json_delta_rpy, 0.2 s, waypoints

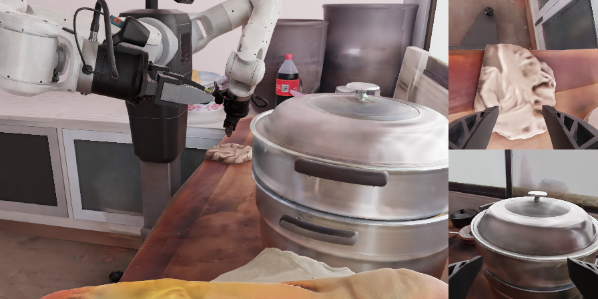R 251 -515 366, 85 45 -26, 47 -88 0, 80. L 169 159 111, -24 46 -86, 16 89 43, 42. Camera 429 -1128 499, -21 92 -33, 98 22 0

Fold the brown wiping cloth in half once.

{"left": {"position": {"x": -16.1, "y": -14.7, "z": -22.2}, "rotation": {"roll": 10.8, "pitch": -2.6, "yaw": 1.2}}}
